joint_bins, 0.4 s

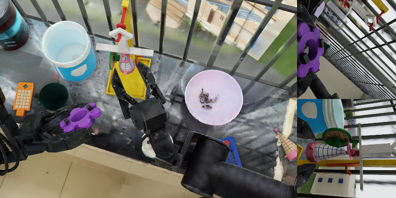R joints -14 -17 59 -83 -21 -13 -42, 499 20 97, 97 19 -13, 19 -98 -1, 53. L joints -33 58 -65 -85 86 6 -75, 352 111 216, -5 -98 20, -72 18 67, 86. Camera 174 34 891, 28 -6 -96, -21 -98 0

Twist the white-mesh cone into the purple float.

127 128 129 129 127 127 128 132 128 128 128 128 128 128 128 109
